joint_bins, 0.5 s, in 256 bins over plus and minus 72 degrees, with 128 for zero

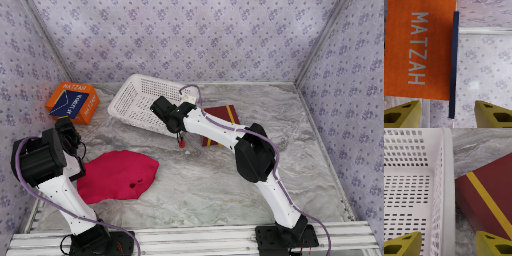R joints 49 134 118 -52 44 59, 435 15 129, 70 -26 -67, -35 -94 0, 45. L joints 26 117 34 77 11 -90, 429 493 111, 95 29 -10, 9 3 100, 45. Camera -122 35 848, 57 -4 -82, -4 -100 2

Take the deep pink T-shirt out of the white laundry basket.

124 132 126 138 126 122 120 127 132 137 123 127 128 120
